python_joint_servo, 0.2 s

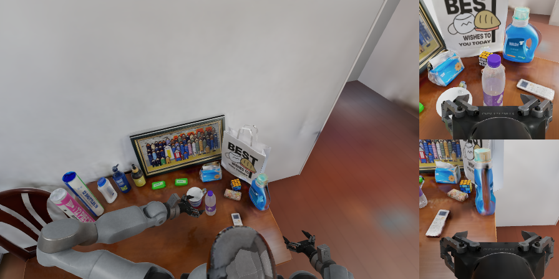R joints -120 72 70 134 21 -33 -38, 305 -334 168, 78 24 -57, 28 -96 -2, 102. L joints 124 19 -55 -123 -82 9 -1, 444 131 199, 49 -59 -64, -77 -64 0, 97. Camera -106 50 1297, 68 2 -73, 2 -100 -2
right.servo_j([-2.090, 1.254, 1.223, 2.343, 0.361, -0.568, -0.656])
right.gripper.move(0.102)
left.servo_j([2.159, 0.335, -0.968, -2.144, -1.434, 0.155, -0.010])
left.gripper.move(0.097)

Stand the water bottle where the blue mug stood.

left.servo_j([2.184, 0.362, -0.981, -2.135, -1.449, 0.135, -0.025])
left.gripper.move(0.098)
